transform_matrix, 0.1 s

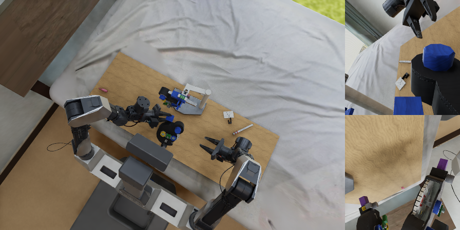R 310 -178 216, -1 93 -36, -90 15 41, 48. L 324 38 258, 44 -75 -48, -77 -4 -63, 22. Camera 148 -81 1229, 20 11 -97, 49 -87 0
right matrix: -0.436 -0.900 -0.007 0.310 -0.322 0.150 0.935 -0.178 -0.840 0.410 -0.355 0.216; gripper: 0.048
left matrix: -0.457 -0.772 0.442 0.324 -0.654 -0.045 -0.755 0.038 0.602 -0.634 -0.484 0.258; gripper: 0.022

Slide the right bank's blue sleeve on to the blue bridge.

right matrix: -0.436 -0.900 -0.006 0.310 -0.322 0.150 0.935 -0.178 -0.840 0.410 -0.355 0.216
left matrix: -0.646 -0.662 0.380 0.332 -0.556 0.067 -0.829 -0.008 0.523 -0.746 -0.411 0.259; gripper: 0.000
